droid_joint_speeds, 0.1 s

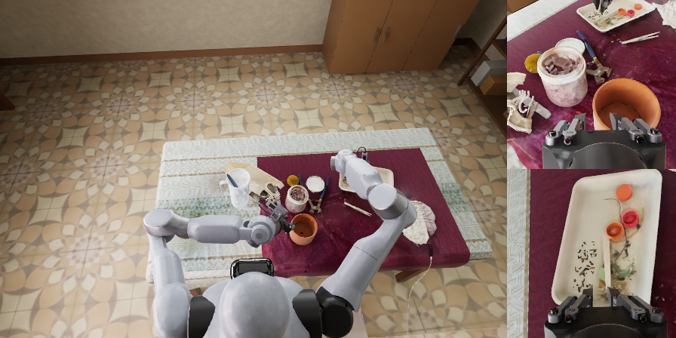R joints -127 -51 57 67 -145 24 37, 642 -517 55, 30 -37 -88, -93 10 -35, 21. L joints -14 -71 56 -116 -120 36 -65, 397 -184 120, 41 -50 -76, -77 -64 0, 36. Camera -97 5 1281, 55 -3 -83, -7 -100 0

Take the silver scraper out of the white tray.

[0.00, 0.00, 0.00, 0.00, 0.00, 0.00, 0.00, 0.75, 0.00, -0.01, 0.00, 0.01, 0.00, 0.00, 0.01, 0.60]
